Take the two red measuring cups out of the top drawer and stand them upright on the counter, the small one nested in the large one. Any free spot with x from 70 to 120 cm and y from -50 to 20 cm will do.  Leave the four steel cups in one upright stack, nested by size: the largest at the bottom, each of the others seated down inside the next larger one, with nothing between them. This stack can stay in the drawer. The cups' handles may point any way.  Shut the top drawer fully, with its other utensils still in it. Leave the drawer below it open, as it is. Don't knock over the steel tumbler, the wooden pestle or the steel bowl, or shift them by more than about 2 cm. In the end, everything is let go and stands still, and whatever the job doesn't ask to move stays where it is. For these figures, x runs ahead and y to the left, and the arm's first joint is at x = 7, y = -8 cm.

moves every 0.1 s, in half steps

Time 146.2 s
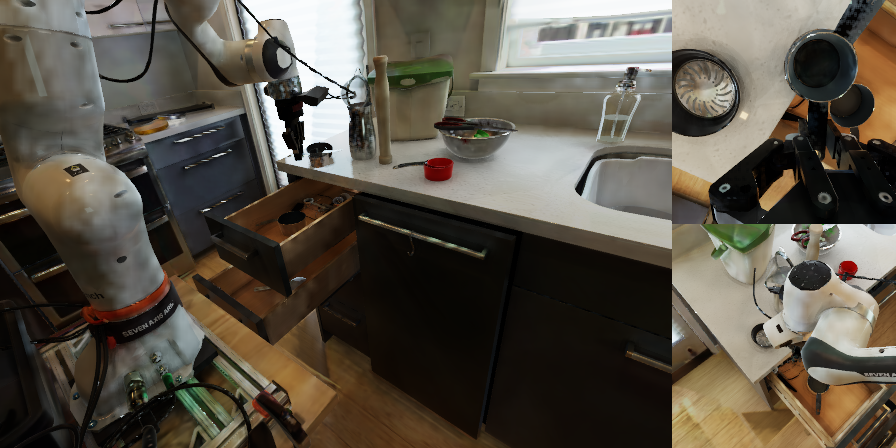C531 R460583485501600500478501403018e421467383

R437482455506536508490
R435486457508542508490
R433500459510548510490
R434510461510550510490
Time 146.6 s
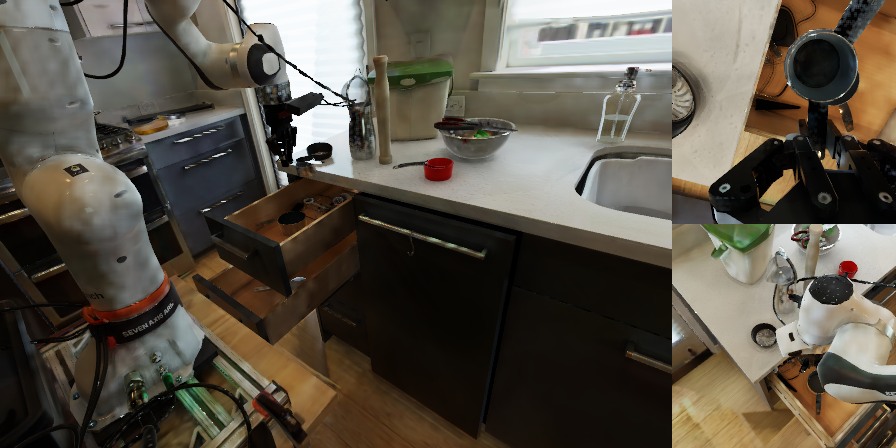C531 R453584478497600502461501408018e416464378

R440522469510552510490
R446532477510552510490
R456544489510552510490
R464546500510548510490
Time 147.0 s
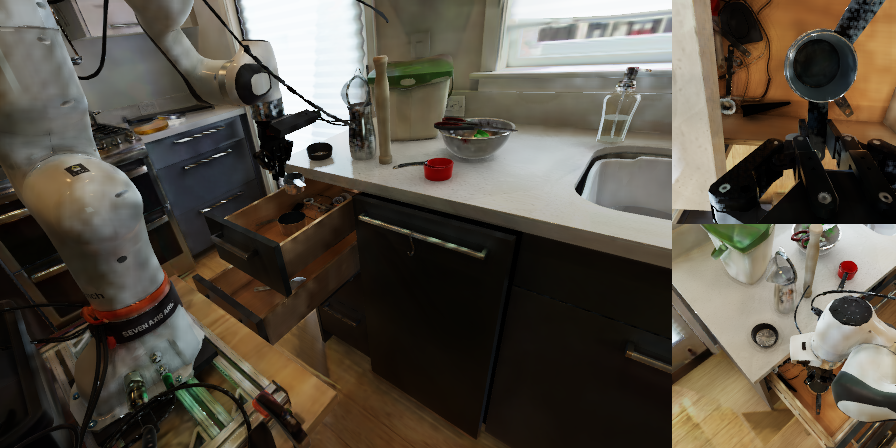C531 R445593472494600507436501424018e413463375

R474536508508538508490
R478532516506532508490
R482528524506526506490
R484524528506522506490
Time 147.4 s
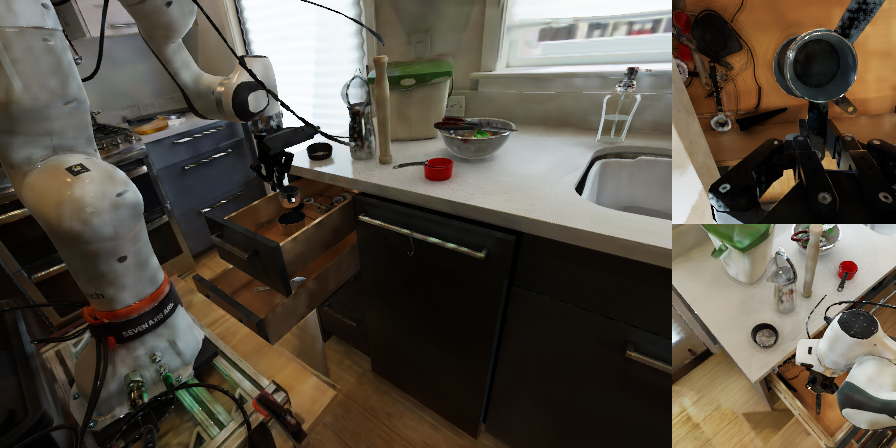C531 R443599470493599510424501435018e414463377

R484520528506518506490
R486514528506516506490
R488506528506512506490
R488504528506510506490
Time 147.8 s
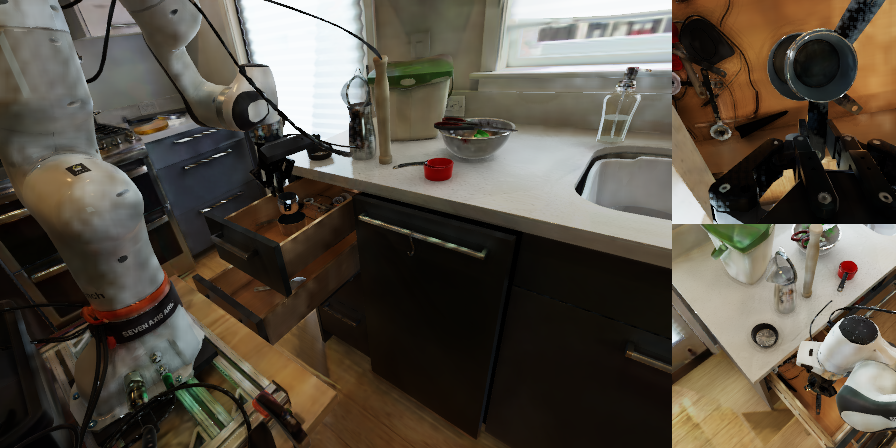C531 R442603470493599511420501441018e415464378

R488506528506510506490
R486508528504512504490
R486506528504510504490
R488502528504506504490
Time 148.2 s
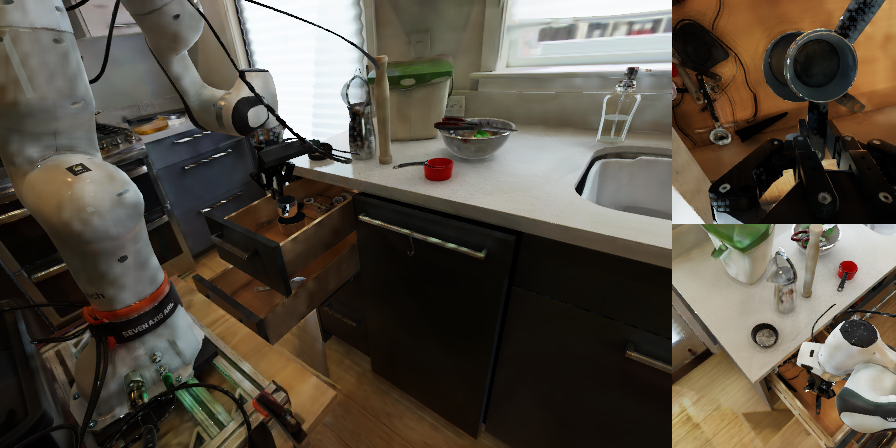C531 R442605470492599513416500445018e416465380

R490496528504504504490
R492492528
R492490528
R494490528
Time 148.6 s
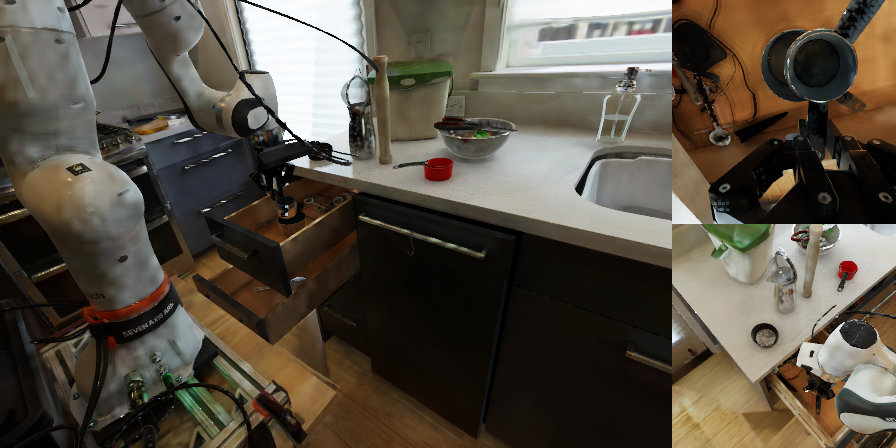C531 R441606471492599513416500446018e416465380

R494490526
R496492522
R498496514
R500500508
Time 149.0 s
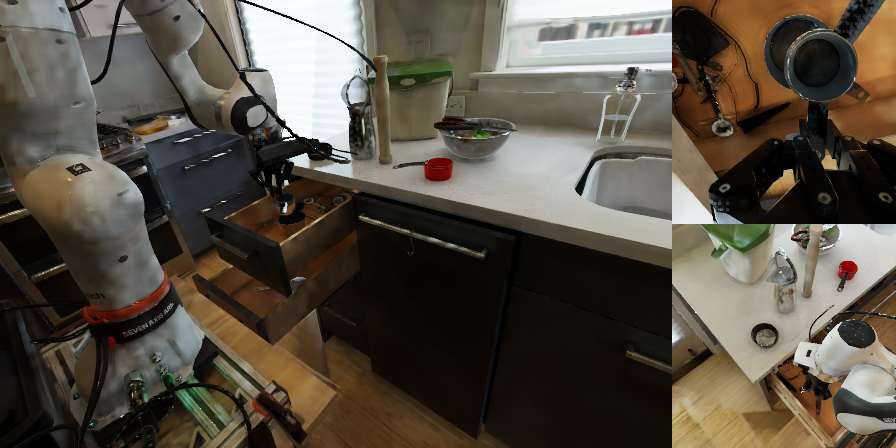C531 R440604474491598515415501447018e416465380

hold
hold
R500500496
R500498494
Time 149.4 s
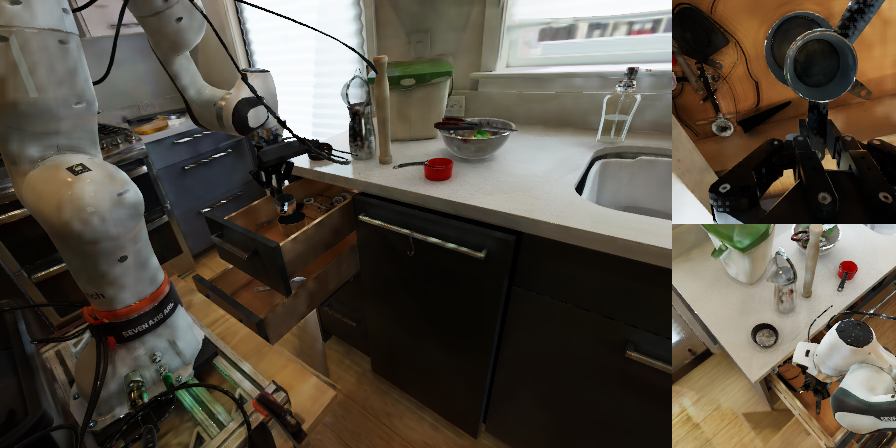C531 R440605474491598515415500447018e417465381

R502498494
R502498494
R502496496
R502496496
R502496496
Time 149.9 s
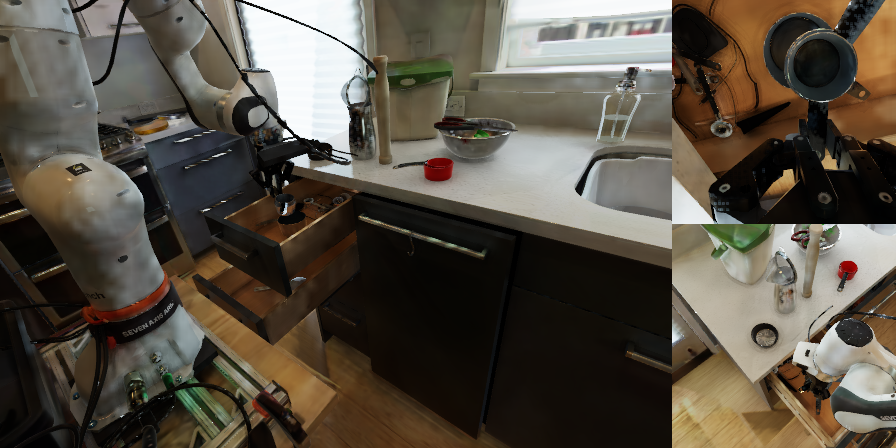C531 R440605474490598515415500447018e417465381

R502498498
R502498498
R500498498
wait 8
R508516504
R518530512
R520548514
R522566516
R520572520
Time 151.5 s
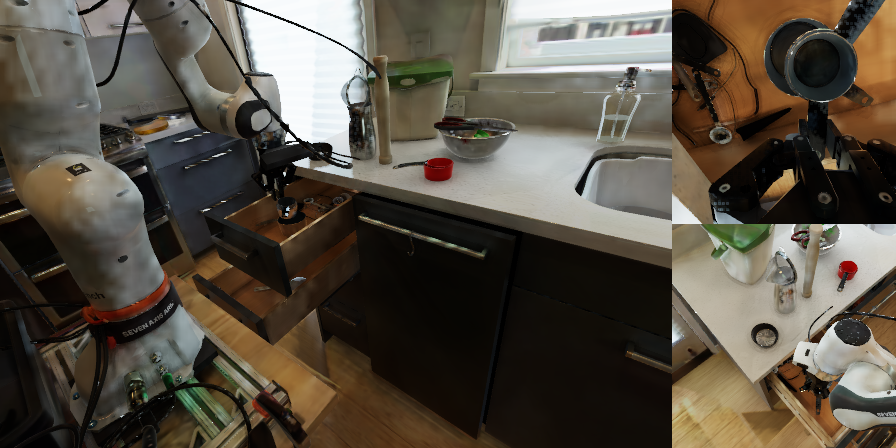C531 R442608473490599514415499447018e419467383

R516574520
R514568520
R512562520
R510552520
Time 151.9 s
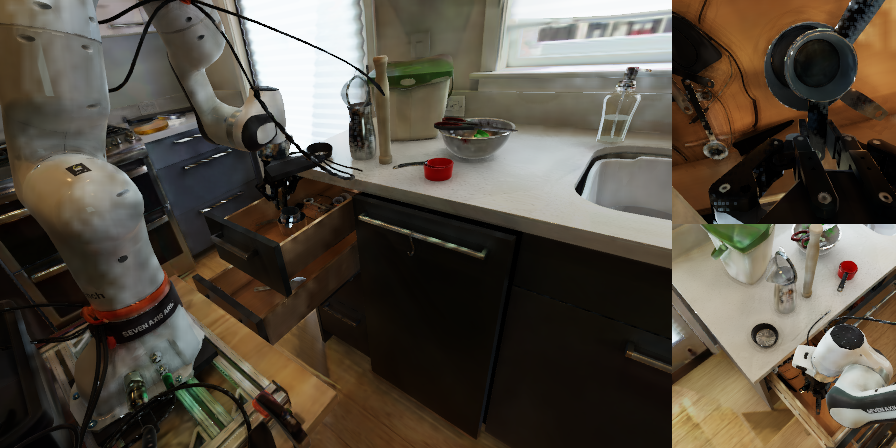C531 R442616473489599513416498447018e423470387

R510546520
R508536520
R508528520
R508520518502500496517
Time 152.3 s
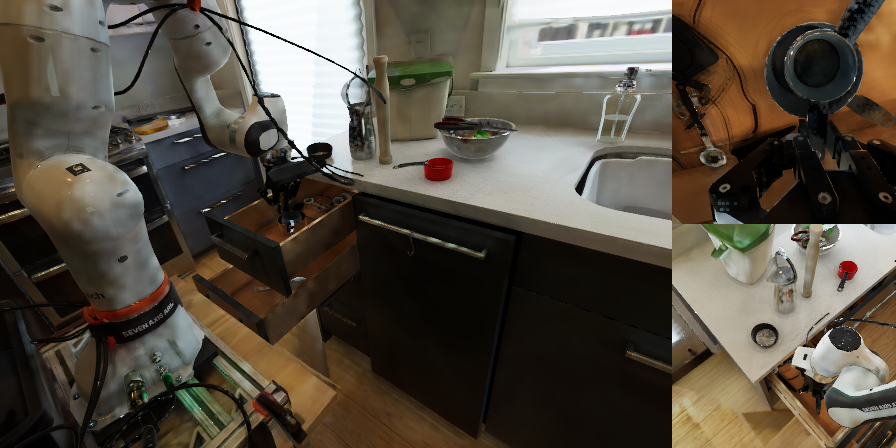C531 R442619474489599513416498446018e425472390

R508516518502500496518
R508512516502500496517
R506512514502500496510
R504492512
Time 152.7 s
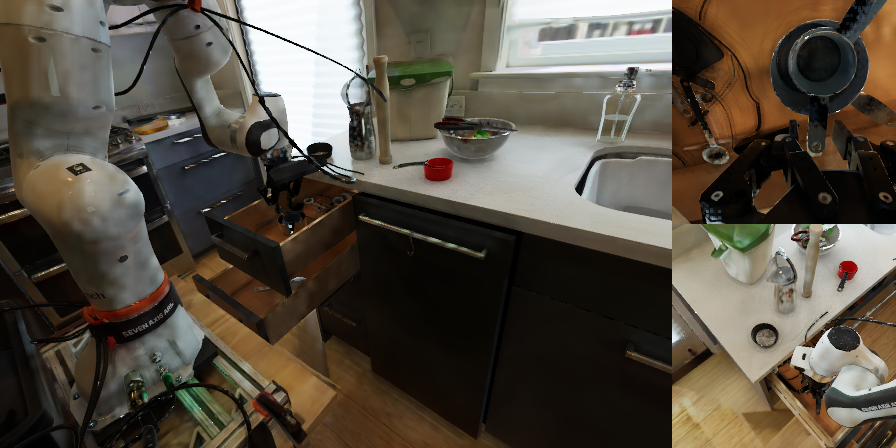C531 R443619475490599514416499446035e425472390

R502472510
R496450500494510494500
R488430488486516492500
R482426482484520490500
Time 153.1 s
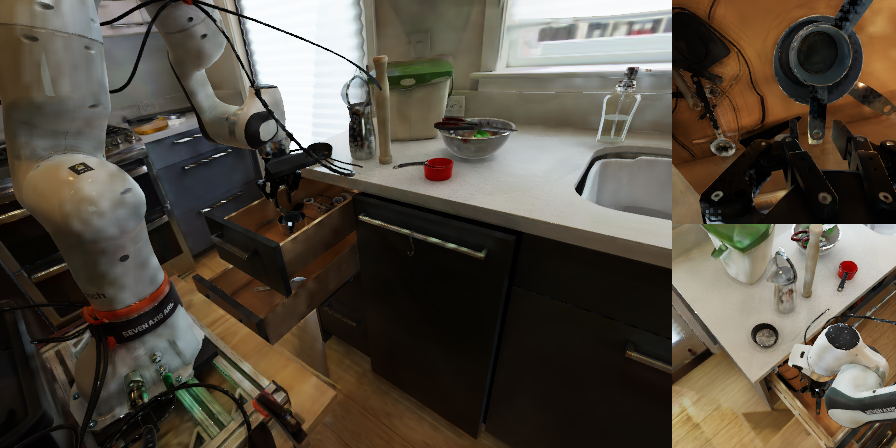C531 R443615476492599513415499448035e423470388

R482430480484520490500
R488454482488516492500
R496478482492510494500
R500496484494506496500
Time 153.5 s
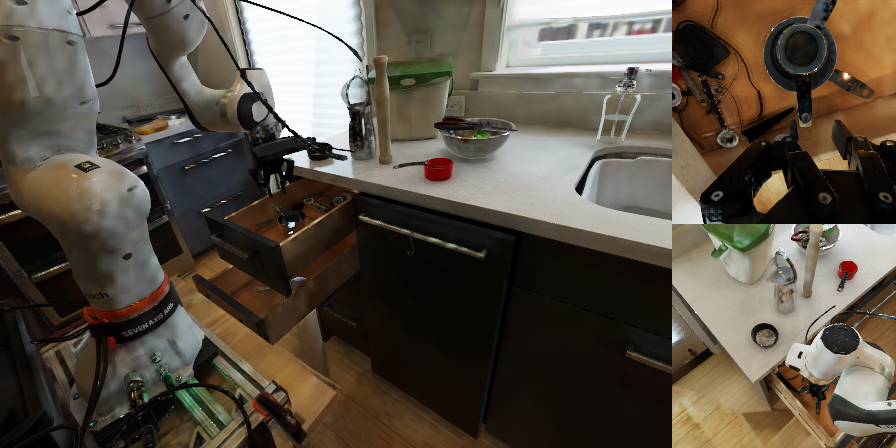C531 R441606475496600508412500453035e417466383

R502504484494504498500
R500506484496504498500
R500506488
R498504490
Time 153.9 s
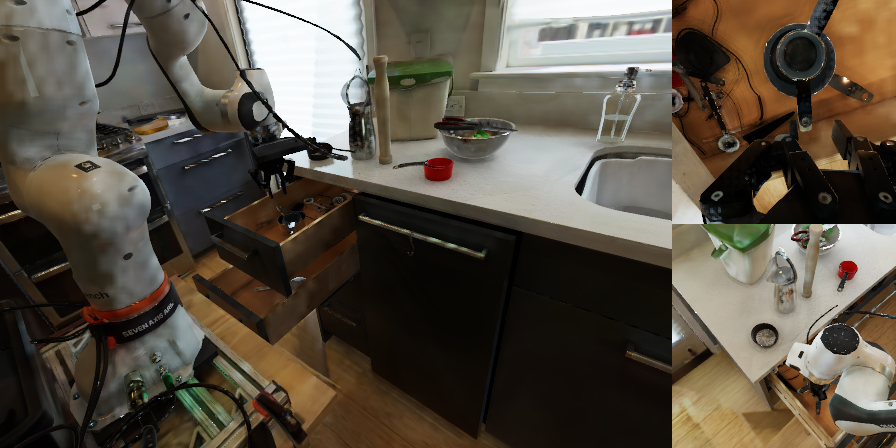C531 R441606474497600507411500455035e417466383

R498502492
R498500496
hold
hold
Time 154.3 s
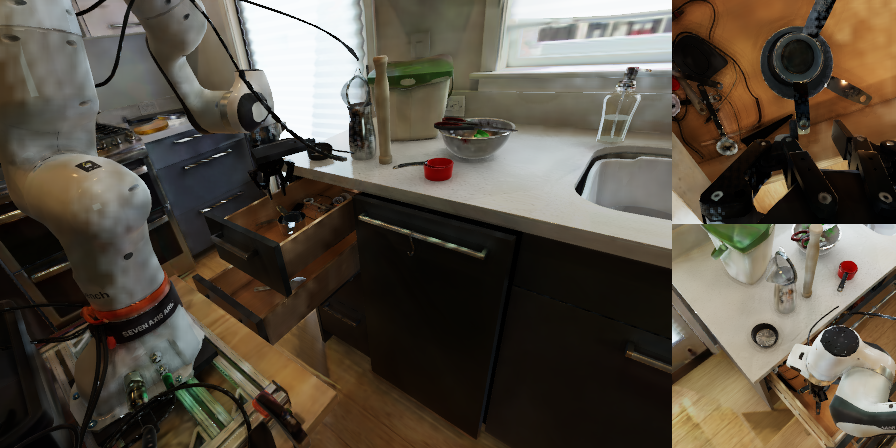C531 R441606473497600506411500455035e416466383

hold
hold
hold
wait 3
R490498488498508500491
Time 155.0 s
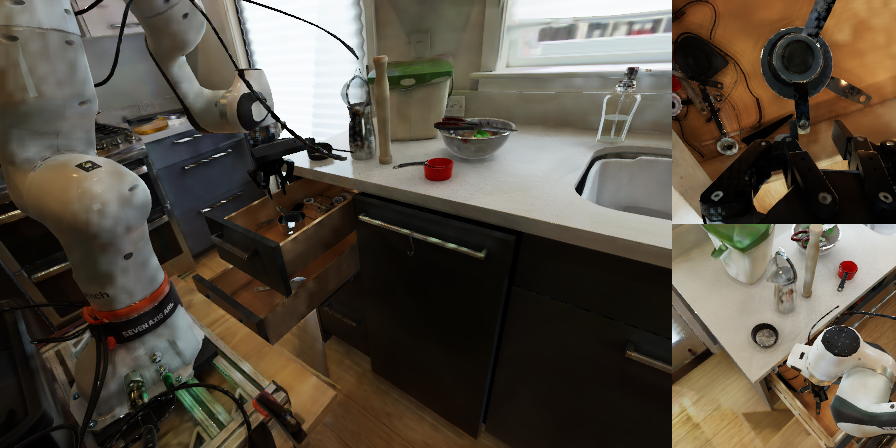C531 R441606473497600506411500455035e416466383

R480496474496518500491
R463490454494532500494
R449484435490540500500
R459484445492532500500
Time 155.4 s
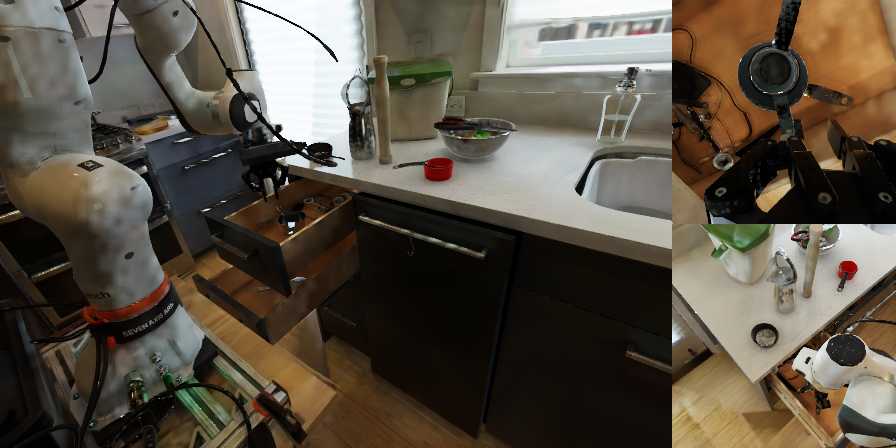C531 R436606468498600503405499469027e413464380

R457480439492534498500
R453478433492540498500
R463484446494532498500
R455482441494536500500
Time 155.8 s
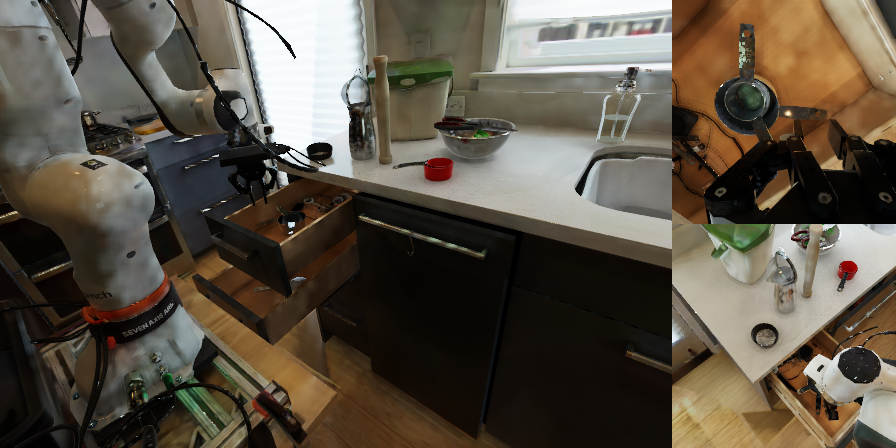C531 R431604460499600500401499484027e409462374

R451480435492540500500
R459482449494534500500
R451480445494536500500
R443478439494542502500
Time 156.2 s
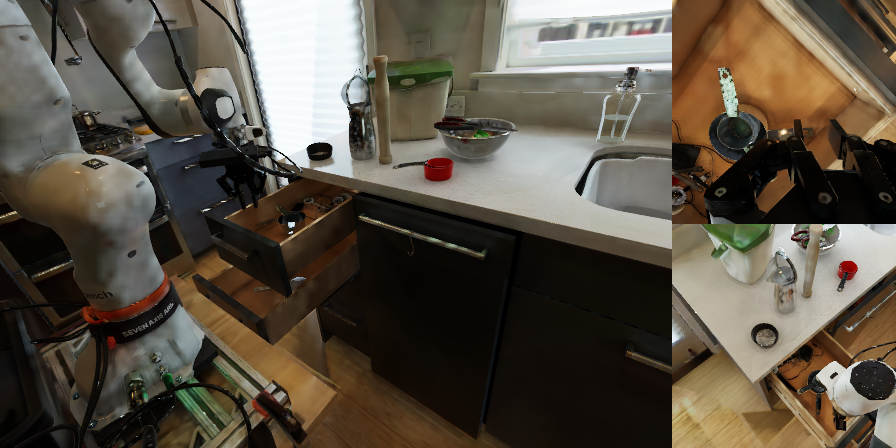C531 R425602451500600496400500504027e404460367

R451482451494534502500
R447482445494536502500
R441482441494542502500
R449484451496536504500
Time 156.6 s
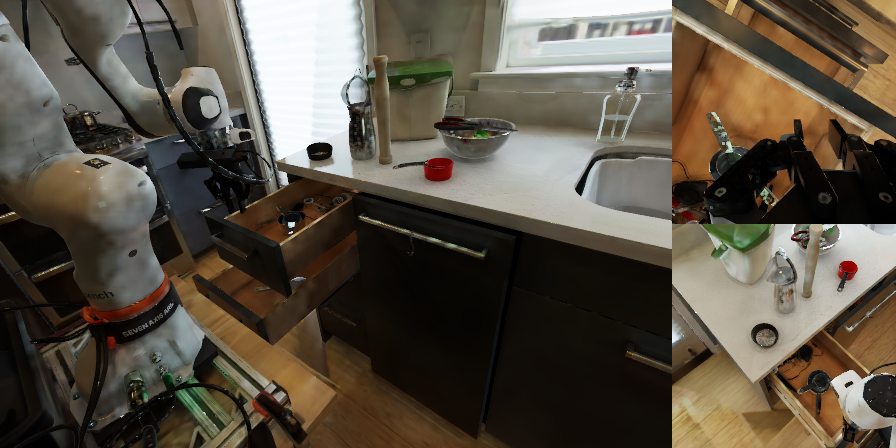C531 R418601443499600492403501523027e399459360

R443486445496536504500
R439486439496538504500
R443488445496536504500
R439490441498536504500
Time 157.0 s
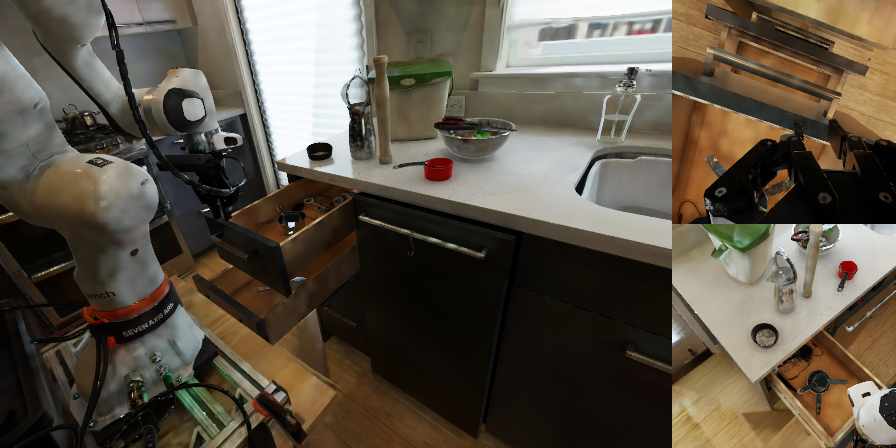C531 R412600435497599489407501538027e395459353

R435492439498538504500
R439494443498536504500
R443516447498536502500
R447536451500536502500
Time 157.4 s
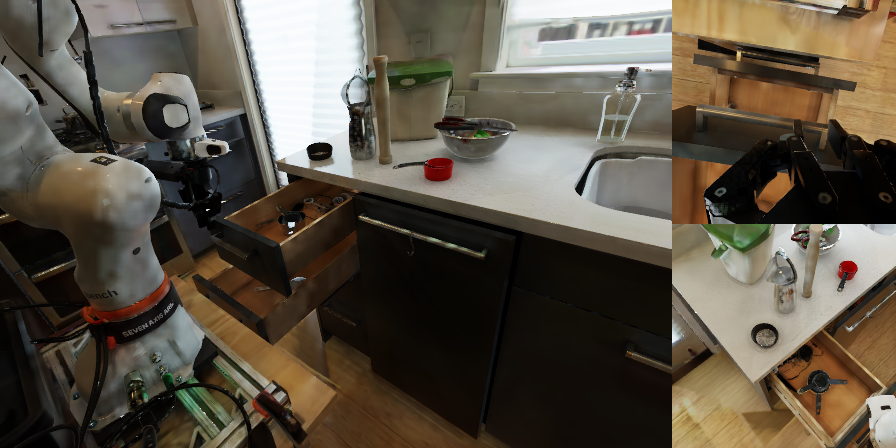C531 R403601425493599487417501555027e391459345

R460562467500532502500
R474582488502526502500
R486576502502518502500
R492568516502512504500
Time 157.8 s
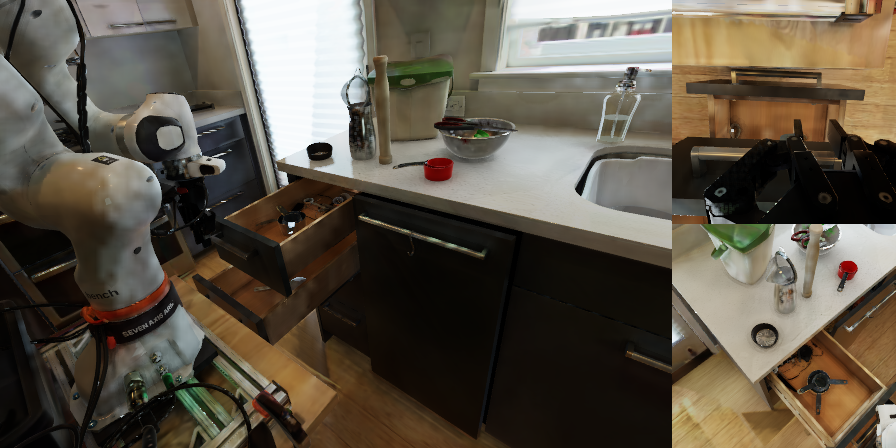C531 R401610420494599489423502564027e392459348

R498556528500510506500
R507540540500508506500
R513526548500506504500
R519514556
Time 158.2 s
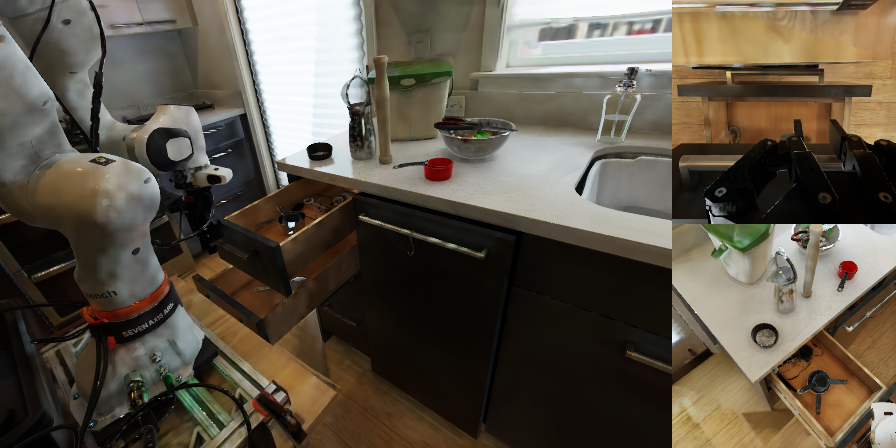C531 R403615422492599488426502567027e395459358

R521510558
R533508568504502502500
R543508579506502500500
R559506595510502498500
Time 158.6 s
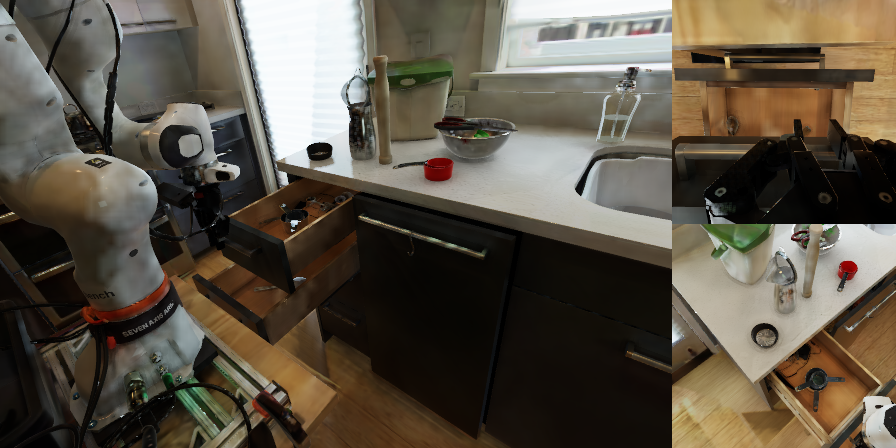C531 R406616426493599488425503566027e398459362

R569506605512502496500
R569506607512502496500
R569506607512502496500
R569508607510502496500
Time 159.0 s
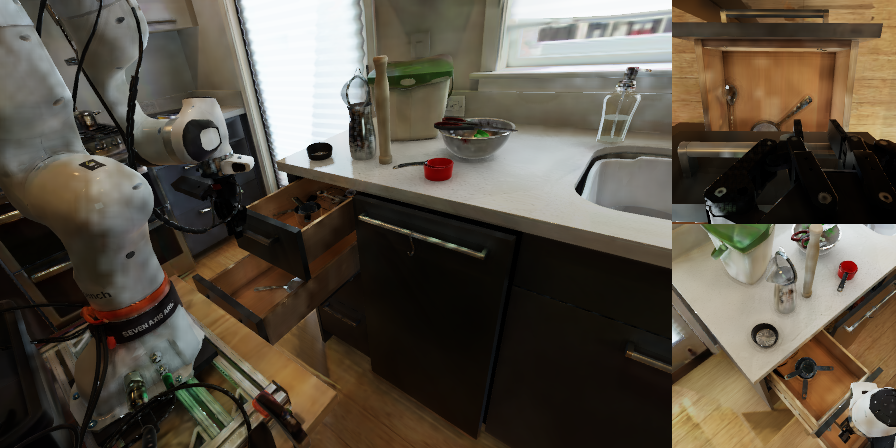C531 R417615438498600493425503566027e404460369

R565510603510502498500
R567510603510502498500
R569512605512502498500
R567512603512502496500
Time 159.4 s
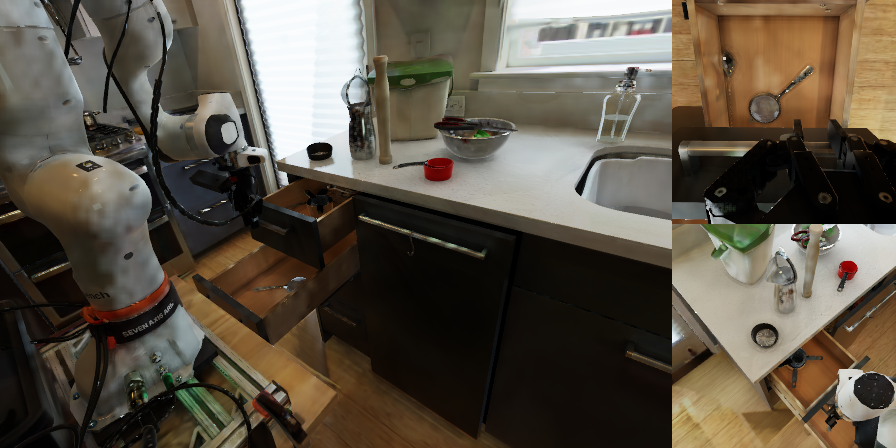C531 R425615447500600496425502567027e409462375

R569512605512502496500
R571512605512502496500
R569512603512502496500
R571512605512502496500
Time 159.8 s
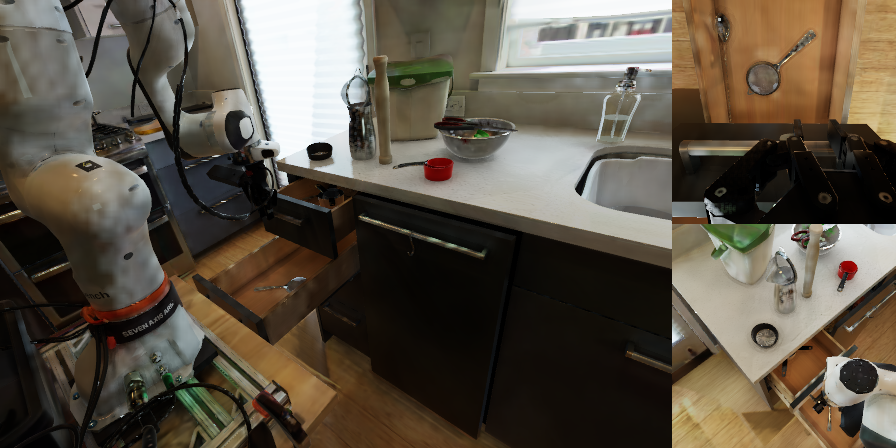C531 R434615458504600501426502567027e414464380

R573512605512502496500
R571514603512502496500
R573514605512502494500
R575514605512500494500
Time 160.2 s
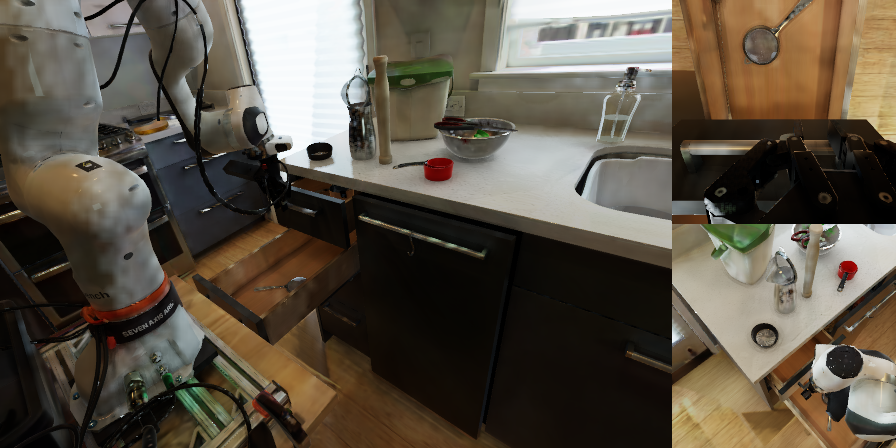C531 R445614469508600506426502567027e419468386

R569516601510500496500
R563516593510500496500
R555516585508500496500
R539516567506500498500
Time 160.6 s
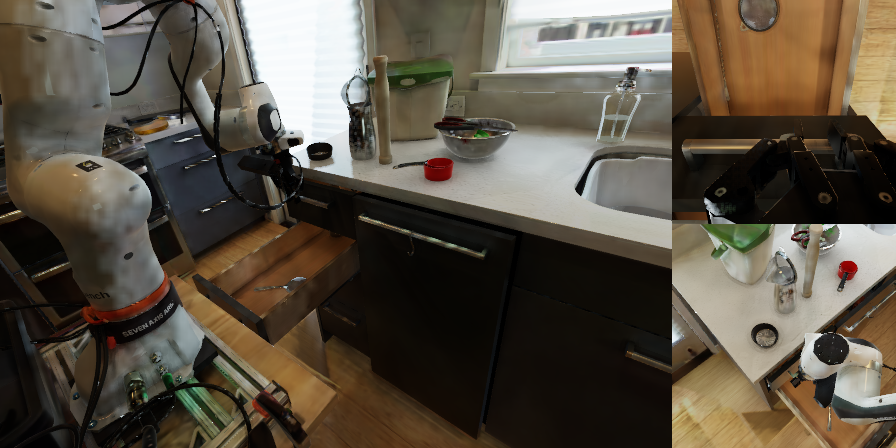C531 R453614479511599509426502567027e422471391

R531518558
R525518550
R519518540
R520518538
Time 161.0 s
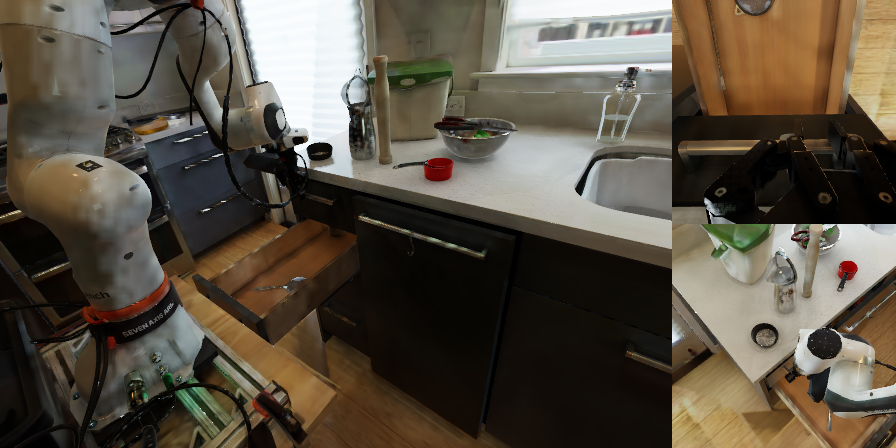C531 R456615483511599511426501568027e424473393

R522516536
R522516536
R520514532
R520514532
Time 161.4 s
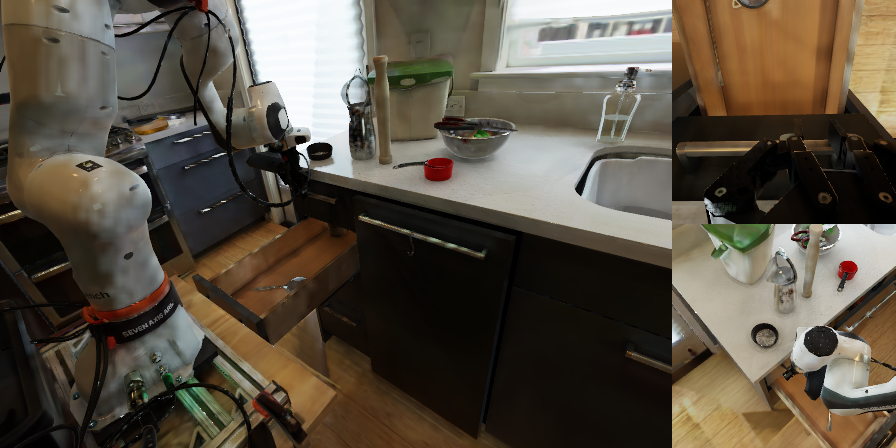C531 R457615485511599511427501568027e425474394

R522514532
R524514532
R520514528
R518514526
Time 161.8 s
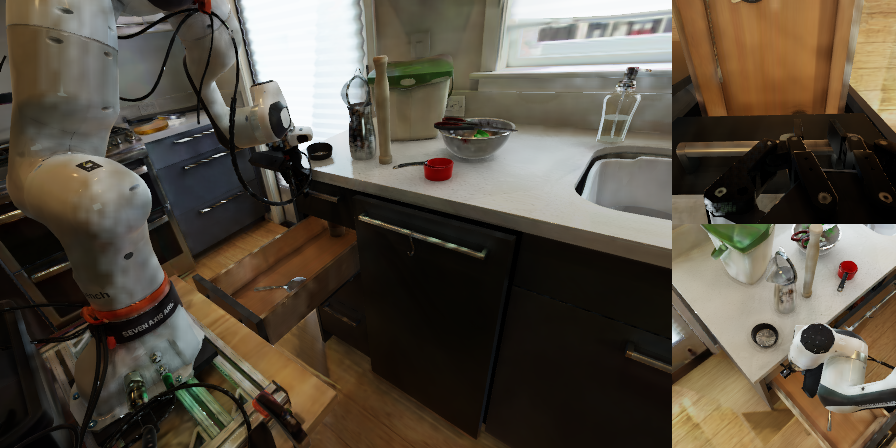C531 R459615487511599511427501568027e426475395

R514514522
R512514520
R512514520
R512514520
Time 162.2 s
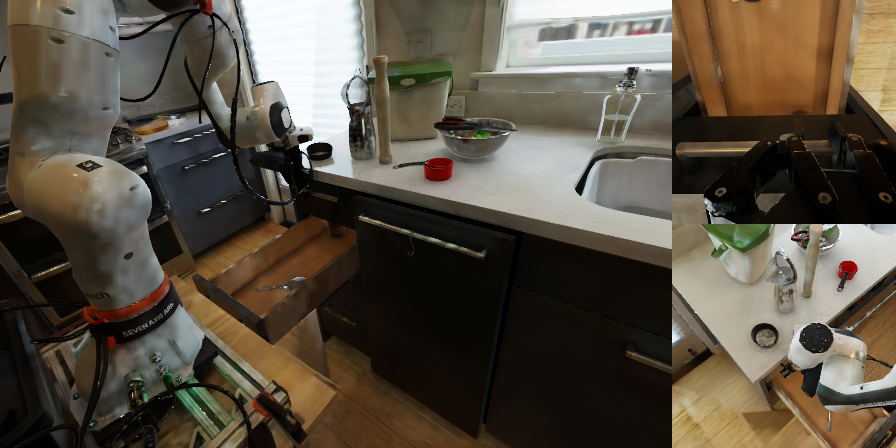C531 R459615487511599510427501568027e426476396

R512512520
R510508520
R510502518
R510496516
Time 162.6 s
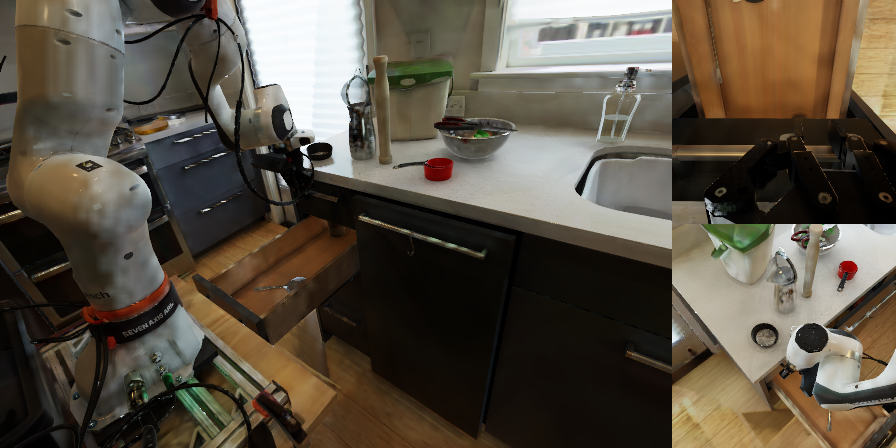C531 R459618488510599509426502567027e427477397

R510492516
R510492516506502500500
R510492516506502500500
R498488500506502500500
R484484486506502500500
R468466470504502500540
R453448451504502502540
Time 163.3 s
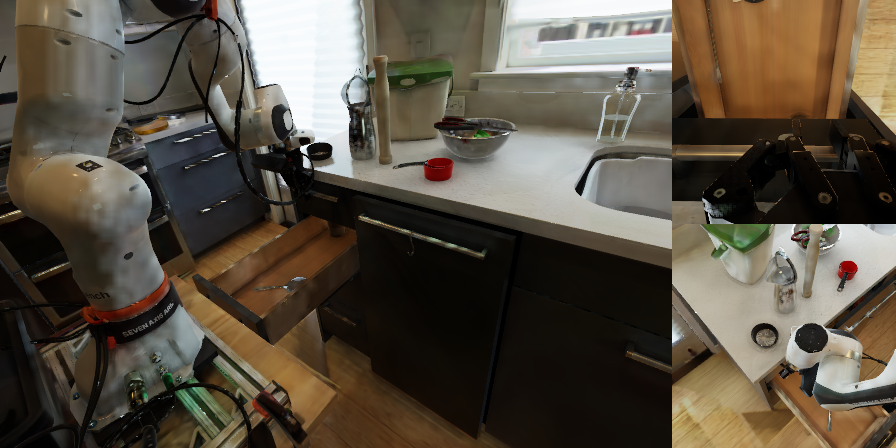C531 R458617488510599509426502567034e426477396

R447414443500502504540
R445390433496502508540
R447382425492502508539
R451382421488500508531
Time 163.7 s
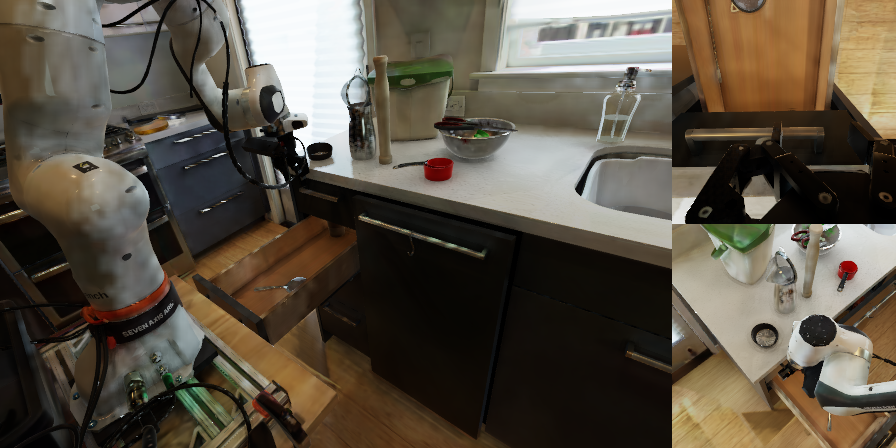C531 R455605487508599510426499567064e423471390

R455406423488500506522
R459432427490500506514
R465466436492500506505
R471490442494500504500
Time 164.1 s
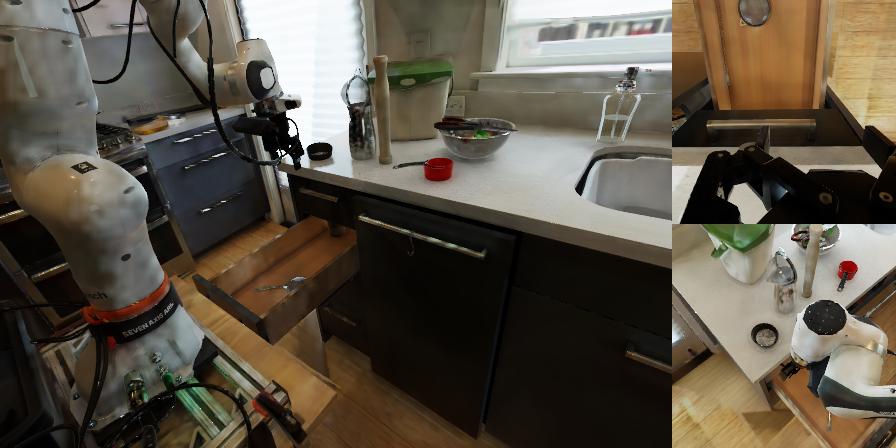C531 R452591484506600507426500567086e417466382

R475504446494500504500
R475508450494502504500
R475506452494502504500
R475506456
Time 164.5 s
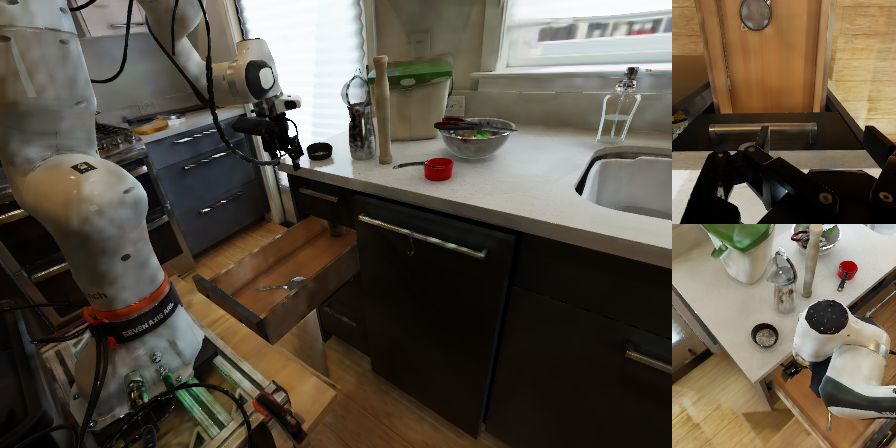C531 R451591482505600506426499567086e416465381

R479504458
R484504466
R490504476
R496504486
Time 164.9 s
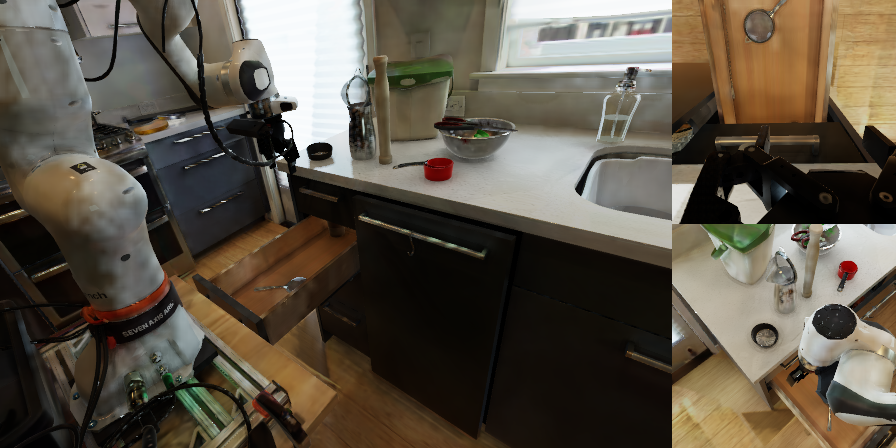C531 R449591477505600505426500568086e414464378

R500504496
R502502504
R502502506
R502502508
R502502508
R502502508
R502502508
R502502508
R502502508
R502502508
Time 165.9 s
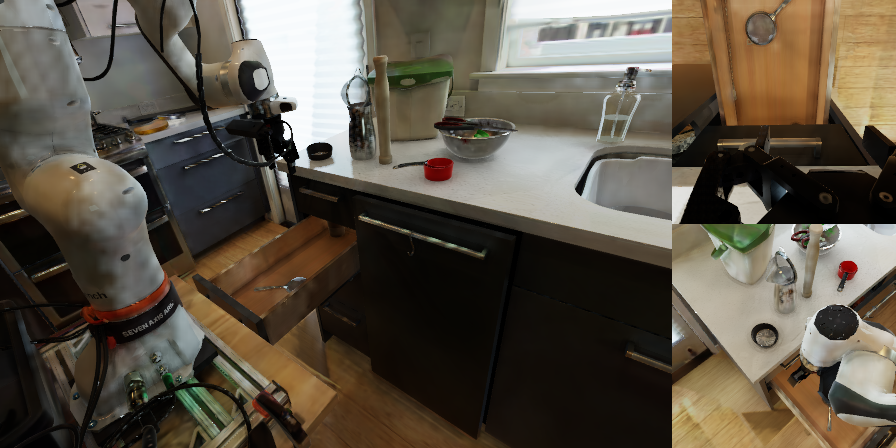C531 R449591477505600504426500568086e414464378

R500502506
R500502504
hold
hold
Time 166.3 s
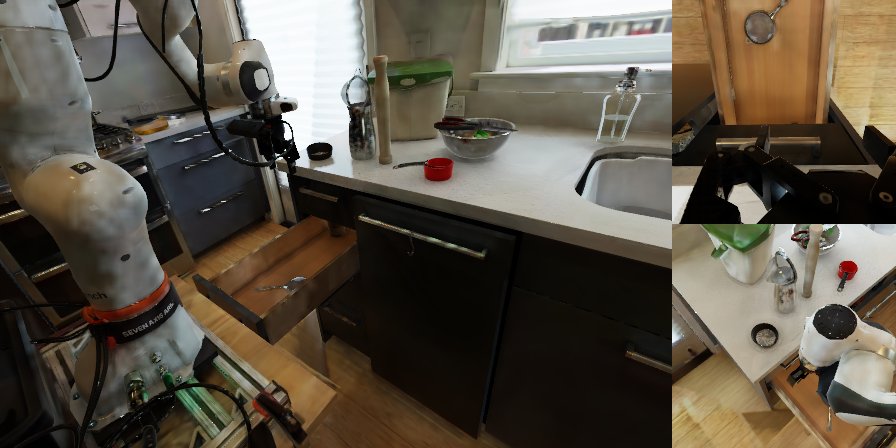C531 R449591477504600504426500568086e414464378

hold
hold
hold
hold
